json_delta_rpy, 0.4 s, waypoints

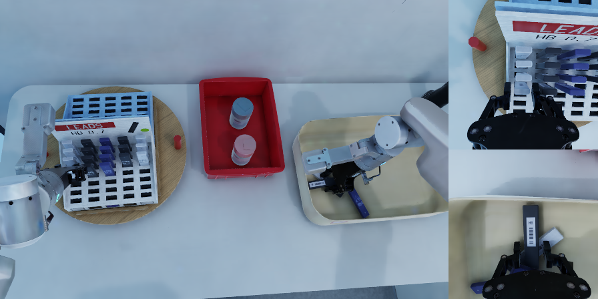R 539 -137 28, -8 21 -97, 99 15 -5, 31. L 535 434 138, 50 5 -86, 10 -99 0, 28. Camera 300 203 868, 35 -10 -93, -3 -99 10

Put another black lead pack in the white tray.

{"right": {"position": {"x": -1.4, "y": 1.8, "z": -1.8}, "rotation": {"roll": 0.6, "pitch": 0.2, "yaw": -0.1}, "grip": 0.12}, "left": {"position": {"x": 0.7, "y": 0.0, "z": -0.4}, "rotation": {"roll": 0.0, "pitch": -0.2, "yaw": 0.0}}}
